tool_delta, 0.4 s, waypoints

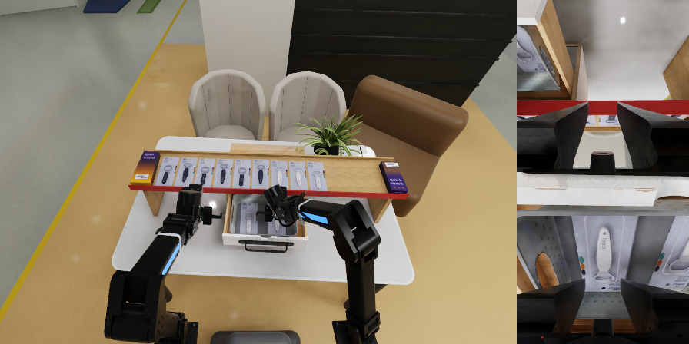R 106 917 532, 1 90 44, -100 0 2, 41. L -182 816 481, 1 77 64, -100 -1 2, 31. Camera 1095, 2 77 63, 100 -3 0

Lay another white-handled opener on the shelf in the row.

R528500523500500500501 L500500500500500500501
